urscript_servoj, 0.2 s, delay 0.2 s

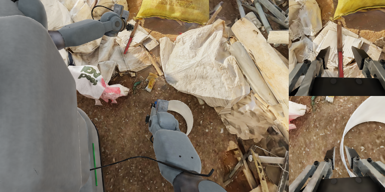R joints -2 86 -91 75 84 -25 9, 314 185 74, 1 45 -89, 94 -31 -14, 26. L joints 82 -58 -57 -77 -62 25 -33, 295 753 143, 33 62 -71, 88 -48 0, 50. Camera 196 -173 1008, 10 46 -88, 98 -21 0
servoj([-0.0307, 1.4979, -1.5934, 1.3165, 1.4665, -0.4353, 0.1506]) # right
rq_move(190) # right
servoj([1.4302, -1.0040, -0.9981, -1.3438, -1.0870, 0.4312, -0.5728]) # left
rq_move(129) # left

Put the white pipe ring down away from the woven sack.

servoj([-0.0307, 1.4954, -1.5939, 1.3182, 1.4652, -0.4312, 0.1580]) # right
rq_move(255) # right
rq_move(128) # left
